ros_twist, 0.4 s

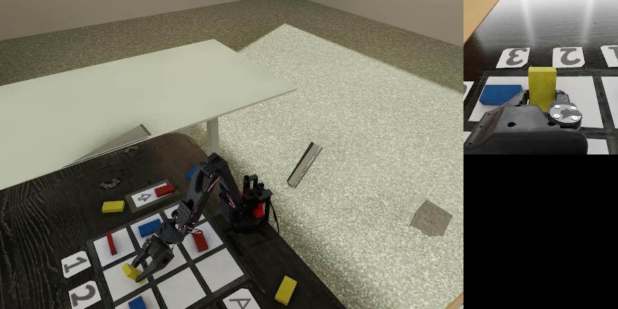R 297 57 46, 84 19 -51, 15 -98 -10, 29. Camera 278 481 703, -36 -68 -64, -88 47 0

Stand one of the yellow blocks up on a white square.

twist: {linear: {x: 0.041, y: -0.044, z: 0.013}, angular: {x: -0.03, y: -0.61, z: -0.12}}
gripper: {position: 0.000}
